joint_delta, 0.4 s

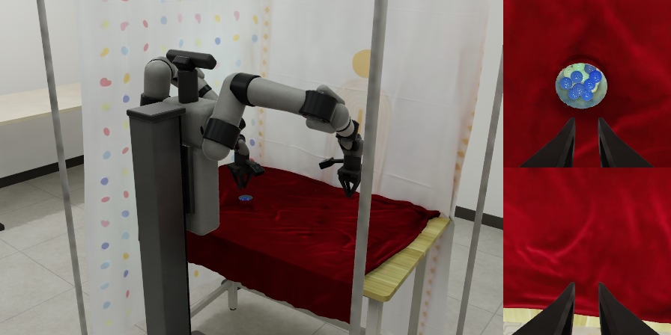R joints -60 81 -69 -109 -7 8 -64, 376 -346 148, 0 0 -100, 99 17 0, 20. L joints -86 31 -108 -106 35 41 -28, 328 87 77, 0 1 -100, -98 19 0, 19. Camera -1074 -1114 825, 73 60 -34, 64 -77 0

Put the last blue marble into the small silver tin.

R500500500500500500500501 L383576496450500461412551
